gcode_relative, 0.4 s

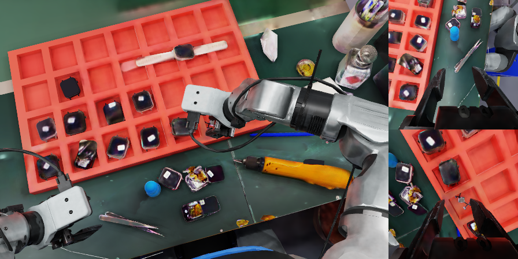R 307 -76 51, 18 32 -93, 89 -46 1, 46. L 188 182 85, 9 -57 -82, -98 -18 2, 48. Camera 102 14 716, 29 -8 -96, -26 -97 0

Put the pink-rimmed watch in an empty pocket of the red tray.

T1 G91 G1 X-13.9 Y14.0 Z0.6 A0.7 B-0.5 C-2.3 S46.8
T2 G91 G1 X0.0 Y0.0 Z0.0 A0.0 B0.0 C0.0 S47.8
